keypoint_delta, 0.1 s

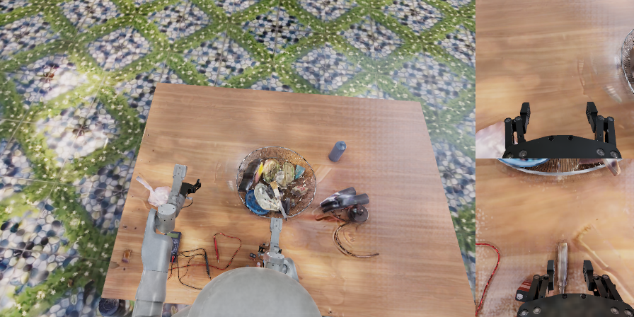R 159 1253 280, 7 88 46, 99 0 -16, 36. L -171 1139 519, 16 57 81, 98 0 -20, 69. Camera 1327, 2 88 48, 100 -3 0

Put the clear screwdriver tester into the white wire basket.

R491506491497503495505503491
